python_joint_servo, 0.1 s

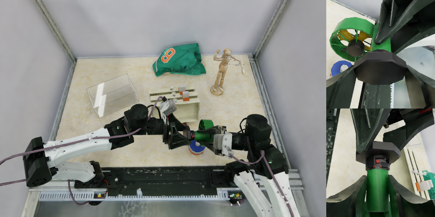R joints 16 23 44 -45 -62 -54, 102 -136 277, 18 97 -19, 85 -5 53, 32. L joints -63 70 50 12 23 -23, 112 -89 276, 5 -99 -13, -89 -11 45, 70. Camera -165 -23 952, 50 2 -87, 0 -100 -3
right.servo_j([0.272, 0.399, 0.772, -0.785, -1.083, -0.950])
right.gripper.move(0.032)
left.servo_j([-1.106, 1.228, 0.881, 0.210, 0.407, -0.399])
left.gripper.move(0.070)

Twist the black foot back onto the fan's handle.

right.servo_j([0.281, 0.394, 0.770, -0.773, -1.070, -0.936])
right.gripper.move(0.000)
left.servo_j([-1.108, 1.256, 0.910, 0.204, 0.412, -0.400])
left.gripper.move(0.030)
